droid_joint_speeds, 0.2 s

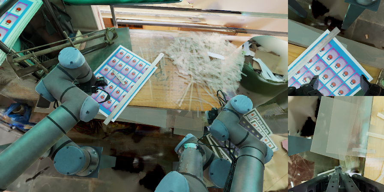R joints 52 -120 151 -120 -90 47, 257 -361 68, -1 0 -100, 99 10 -1, 0. L joints 59 -114 128 -106 -87 -46, 351 289 204, 8 2 -100, -26 97 0, 87. Camera 17 9 965, 38 2 -92, 8 -100 1

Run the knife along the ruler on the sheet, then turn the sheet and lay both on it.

[0.02, 0.15, 0.10, -0.26, 0.00, 0.00, 1.00, 0.00, 0.00, 0.00, 0.00, 0.00, 0.00, 0.00]
